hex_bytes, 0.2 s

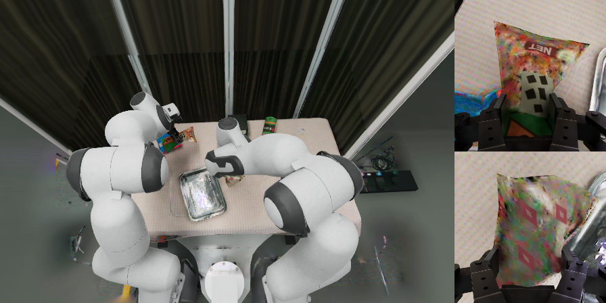R 8 1008 543, 1 100 -2, -67 -1 -74, 57. L -235 979 707, 29 95 15, 49 -1 -87, 41. Camera 1135, 0 84 54, 100 0 0

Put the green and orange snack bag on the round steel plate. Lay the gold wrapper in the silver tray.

78E92C8327F97F18365668147B47FA82D80E7A485D
